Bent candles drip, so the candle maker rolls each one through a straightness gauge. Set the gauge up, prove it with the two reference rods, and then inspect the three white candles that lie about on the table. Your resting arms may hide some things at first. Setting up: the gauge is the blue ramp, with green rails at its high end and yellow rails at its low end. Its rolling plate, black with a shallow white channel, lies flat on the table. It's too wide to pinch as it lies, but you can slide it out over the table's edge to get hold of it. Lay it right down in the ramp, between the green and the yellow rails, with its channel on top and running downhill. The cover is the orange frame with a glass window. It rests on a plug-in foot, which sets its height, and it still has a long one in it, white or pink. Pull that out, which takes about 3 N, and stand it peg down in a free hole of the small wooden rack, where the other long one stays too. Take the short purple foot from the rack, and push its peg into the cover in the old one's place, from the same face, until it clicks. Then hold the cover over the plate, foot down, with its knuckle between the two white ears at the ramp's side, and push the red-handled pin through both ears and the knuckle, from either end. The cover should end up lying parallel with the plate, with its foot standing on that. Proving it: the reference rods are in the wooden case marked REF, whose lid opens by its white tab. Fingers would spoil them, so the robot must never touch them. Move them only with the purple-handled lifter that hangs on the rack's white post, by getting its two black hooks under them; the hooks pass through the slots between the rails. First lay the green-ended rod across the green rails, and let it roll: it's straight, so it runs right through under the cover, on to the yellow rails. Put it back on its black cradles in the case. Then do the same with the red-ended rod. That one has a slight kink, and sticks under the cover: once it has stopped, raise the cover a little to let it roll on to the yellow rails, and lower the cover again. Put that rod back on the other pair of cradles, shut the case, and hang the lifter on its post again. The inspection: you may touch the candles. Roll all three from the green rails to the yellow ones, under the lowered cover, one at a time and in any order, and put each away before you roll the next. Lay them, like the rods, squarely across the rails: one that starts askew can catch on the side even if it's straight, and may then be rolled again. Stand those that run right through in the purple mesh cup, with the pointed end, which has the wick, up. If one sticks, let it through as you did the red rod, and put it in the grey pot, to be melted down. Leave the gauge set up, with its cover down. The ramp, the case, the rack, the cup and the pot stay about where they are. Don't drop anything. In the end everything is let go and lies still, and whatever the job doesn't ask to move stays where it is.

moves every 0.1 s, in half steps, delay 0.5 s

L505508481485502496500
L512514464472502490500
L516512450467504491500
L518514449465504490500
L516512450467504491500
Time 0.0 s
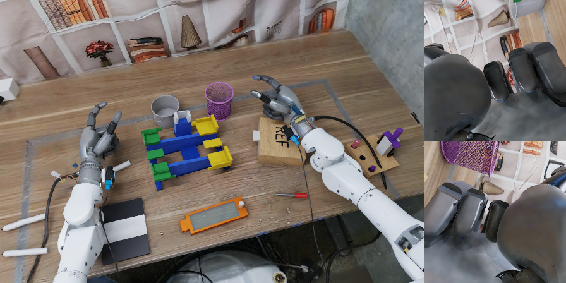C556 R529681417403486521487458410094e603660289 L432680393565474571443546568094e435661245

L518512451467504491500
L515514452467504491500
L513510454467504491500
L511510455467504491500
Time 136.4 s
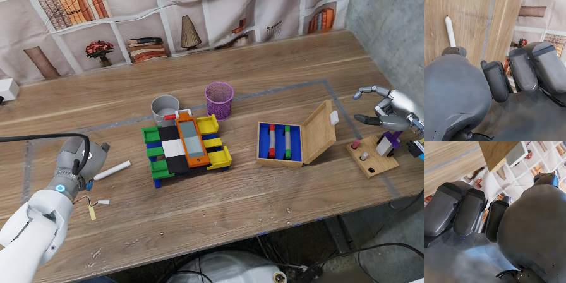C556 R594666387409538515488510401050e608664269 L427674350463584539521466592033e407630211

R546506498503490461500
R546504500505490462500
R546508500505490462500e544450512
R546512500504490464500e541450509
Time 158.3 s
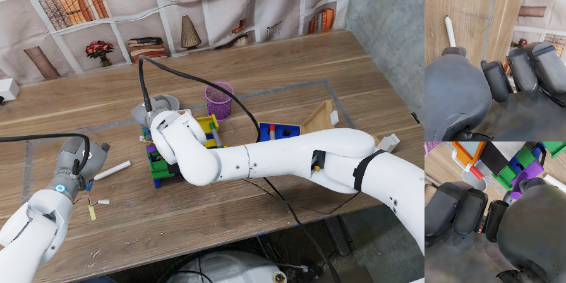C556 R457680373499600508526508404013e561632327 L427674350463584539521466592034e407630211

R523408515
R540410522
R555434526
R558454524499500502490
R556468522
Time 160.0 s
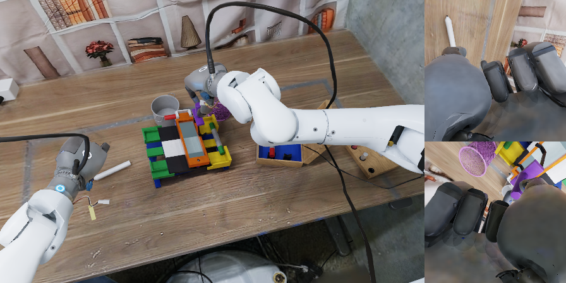C556 R491665386498600508525508404013e594622331 L427674350463584539521466592034e407630211

R497518497
R499522496
R499520496
R499520496
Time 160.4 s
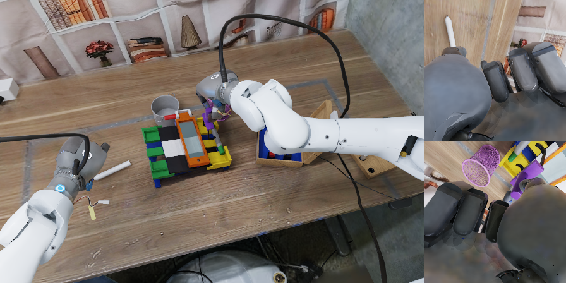C556 R497672387498600509525509404013e600625328 L427674350463584539521466592034e407630211

R499518498
R499518498
R499514498
R499508498
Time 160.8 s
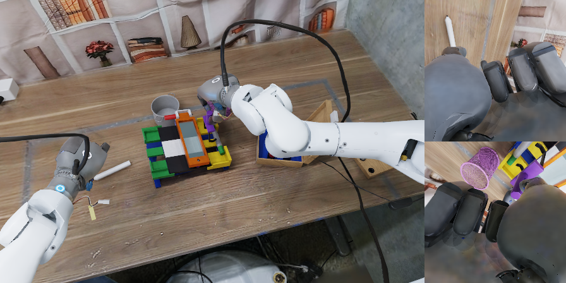C556 R497675387498600509525509404013e601627327 L427674350463584539521466592034e407630211

R499504498
hold
hold
hold
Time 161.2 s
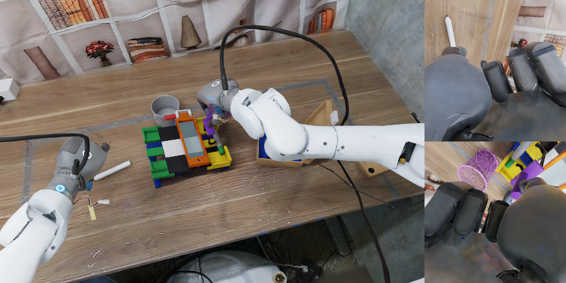C556 R497678387498600509525509404013e600628326 L427674350463584539521466592034e407630211

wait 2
R499510498
R497520497
R497530495
R499532498
R499530498
R499530498
R499518498
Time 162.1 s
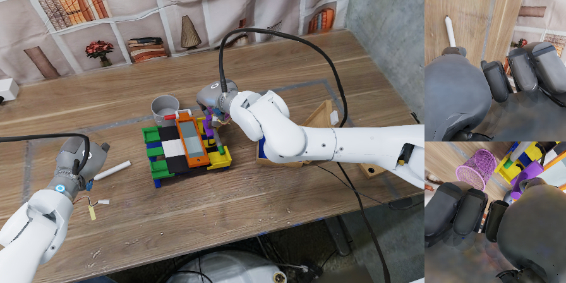C556 R496679386498600509526509404013e600628326 L427674350463584539521466592034e407630211

R501508498
R510502503
R519504505
R527504508
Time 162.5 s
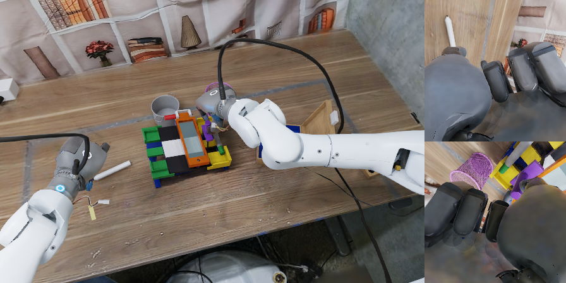C556 R496685386498600509525509404013e599631325 L427674350463584539521466592034e407630211

R525502507
R515500504
R504498501
R500484500
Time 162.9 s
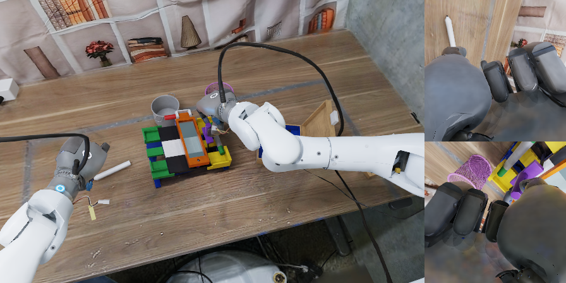C556 R497687386498600508526509404013e600632324 L427674350463584539521466592034e407630211

R504470501
R505460504
R503458505
R503460503
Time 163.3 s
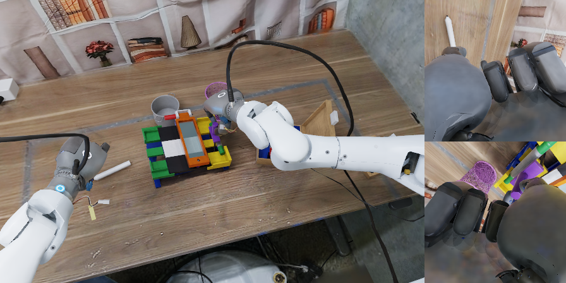C556 R501688387499600508525509404013e603631323 L427674350463584539521466592034e407630211

R505458505
R503472505
R500484506
R499494502
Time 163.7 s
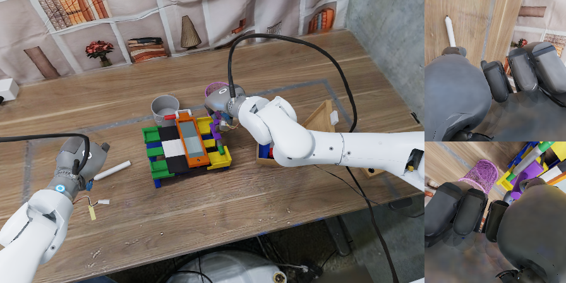C556 R502684387499600508525508404013e604629324 L427674350463584539521466592034e407630211

R499494502
R499494502
R500494500
R500496500
